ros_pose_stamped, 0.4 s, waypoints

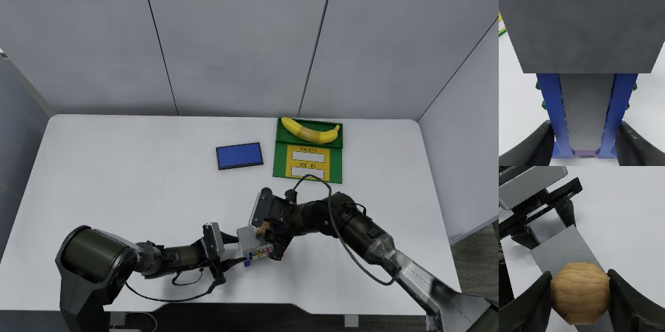R 257 -12 198, 14 49 -86, 97 -25 1, 38. L 241 42 60, 26 -83 -49, -95 -30 -1, 46. Camera 17 27 952, 46 0 -89, 3 -100 2
right_pose: {position: {x: 0.2575, y: -0.0124, z: 0.1981}, orientation: {x: -0.761, y: -0.593, z: -0.210, w: 0.155}}
right_gripper: {position: 0.0378}
left_pose: {position: {x: 0.2411, y: 0.0417, z: 0.0599}, orientation: {x: 0.694, y: -0.512, z: 0.410, w: 0.298}}
left_gripper: {position: 0.0460}

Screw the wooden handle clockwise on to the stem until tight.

right_pose: {position: {x: 0.2584, y: -0.0110, z: 0.1980}, orientation: {x: -0.865, y: -0.424, z: -0.240, w: 0.123}}
right_gripper: {position: 0.0004}
left_pose: {position: {x: 0.2402, y: 0.0436, z: 0.0561}, orientation: {x: 0.700, y: -0.512, z: 0.400, w: 0.296}}
left_gripper: {position: 0.0001}
